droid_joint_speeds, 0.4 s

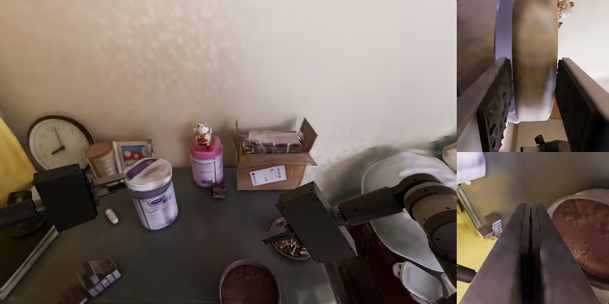R joints 143 -80 52 111 66 -90 -79, 421 -99 149, 14 73 -67, -40 -58 -71, 0. L joints 62 57 -78 -101 -86 47 -51, 559 303 200, 63 -77 -12, 7 -10 99, 24. Torso joints 171. Base. Camera 145 0 583, 83 0 -56, 0 -100 0

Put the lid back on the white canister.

[0.00, 0.00, 0.00, 0.00, 0.00, 0.00, 0.00, 1.00, 0.09, 0.04, -0.06, 0.03, -0.07, 0.00, 0.14, 1.00, 0.000, 0.000, 0.000, 0.000]
